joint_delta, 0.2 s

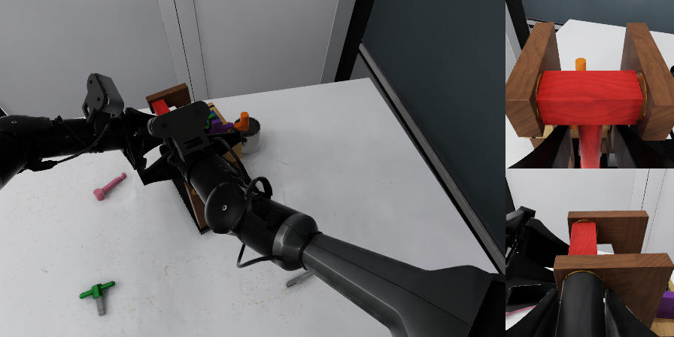R joints 41 104 -73 64 -18 -51, 446 15 251, 88 35 -33, 37 -93 0, 28. L joints -8 123 -99 -77 57 91, 500 47 217, 34 -86 -38, -93 -36 0, 30. Camera 81 -54 646, 57 -9 -81, -16 -99 0

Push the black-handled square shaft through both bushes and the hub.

R500501498502500498517 L500500500500500500499
